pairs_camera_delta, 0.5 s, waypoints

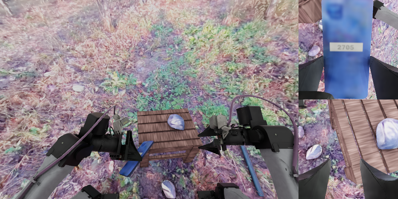R 215 173 535, -87 15 46, 19 -77 61, 48. L -61 227 509, 80 30 52, 59 -31 -74, 75. Camera 823, -2 -69 -73

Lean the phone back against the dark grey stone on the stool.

R: position x=-52 y=+21 z=-27 rotation rx=+12.0 ry=-23.4 rz=-10.2 grip=+1 | L: position x=+62 y=+10 z=-22 rotation rx=-11.9 ry=+17.2 rz=+10.3 grip=-42
